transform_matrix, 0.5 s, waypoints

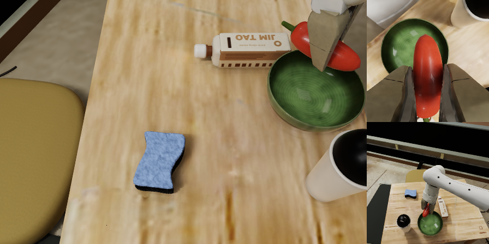R 451 -27 190, -21 15 -97, 58 82 0, 45. Camera 661 308 559, 2 -47 -88, -100 -6 0
matrix: -0.789 0.577 -0.212 0.451 0.558 0.817 0.148 -0.027 0.259 -0.002 -0.966 0.190; gripper: 0.045

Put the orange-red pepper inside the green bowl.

matrix: -0.843 0.489 -0.226 0.418 0.473 0.872 0.123 -0.046 0.257 -0.003 -0.966 0.040; gripper: 0.038
